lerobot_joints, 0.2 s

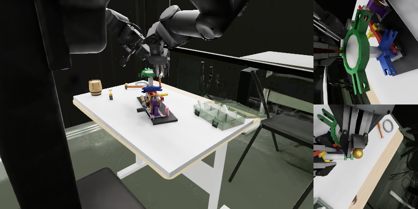R joints 136 -141 -103 -121 -95 43 -59, 317 -4 170, 39 31 -87, 62 -78 0, 23. L joints 116 123 77 -126 -109 -19 -27, 344 39 191, 46 -59 -66, 78 62 -1, 8. Camera -279 -695 402, 59 71 -40, 77 -64 0
{"right_j1.pos": 135.6, "right_j2.pos": -140.7, "right_j3.pos": -103.2, "right_j4.pos": -121.0, "right_j5.pos": -95.5, "right_j6.pos": 43.5, "right_j7.pos": -58.9, "right_grip.pos": 22, "left_j1.pos": 115.7, "left_j2.pos": 123.5, "left_j3.pos": 76.5, "left_j4.pos": -126.5, "left_j5.pos": -109.3, "left_j6.pos": -19.4, "left_j7.pos": -26.9, "left_grip.pos": 8}

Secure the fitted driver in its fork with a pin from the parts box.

{"right_j1.pos": 135.6, "right_j2.pos": -140.7, "right_j3.pos": -103.2, "right_j4.pos": -121.0, "right_j5.pos": -95.5, "right_j6.pos": 43.5, "right_j7.pos": -58.9, "right_grip.pos": 25, "left_j1.pos": 115.7, "left_j2.pos": 123.5, "left_j3.pos": 76.5, "left_j4.pos": -126.5, "left_j5.pos": -109.3, "left_j6.pos": -19.4, "left_j7.pos": -26.9, "left_grip.pos": 0}
